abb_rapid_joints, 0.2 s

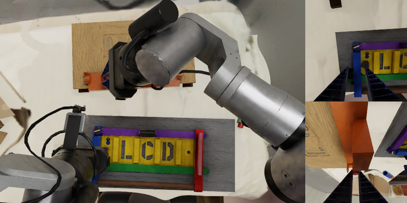R joints -75 -21 64 -58 -90 58 40, 420 101 89, -2 46 -89, -100 -5 0, 14. L joints -69 58 -95 -133 39 70 -13, 252 136 51, 26 -6 -96, -6 -100 4, 38. Camera 304 1 749, 10 -3 -100, 0 -100 3
T_ROB_R: MoveAbsJ [-74.6,-21.0,63.9,-58.2,-90.5,58.0,40.2], vmax, fine, tool0;
T_ROB_R: g_MoveTo 13.6;
T_ROB_L: MoveAbsJ [-69.2,57.9,-94.9,-133.1,39.5,70.4,-12.7], vmax, fine, tool0;
T_ROB_L: g_MoveTo 37.8;

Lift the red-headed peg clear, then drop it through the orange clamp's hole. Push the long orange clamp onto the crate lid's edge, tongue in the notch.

T_ROB_R: MoveAbsJ [-74.0,-20.3,64.1,-57.3,-90.3,57.3,39.1], vmax, fine, tool0;
T_ROB_R: g_MoveTo 0.0;
T_ROB_L: g_MoveTo 38.0;
